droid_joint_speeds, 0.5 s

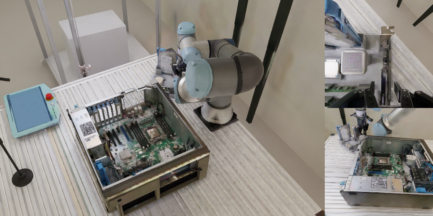R joints -23 -131 156 -118 -91 -161, 36 -220 79, -5 -2 -100, -72 70 3, 44. Camera 739 745 1147, -35 -59 -73, -86 51 0

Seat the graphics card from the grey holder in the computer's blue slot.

[0.00, 0.06, 0.05, -0.10, 0.00, 0.00, 0.50]
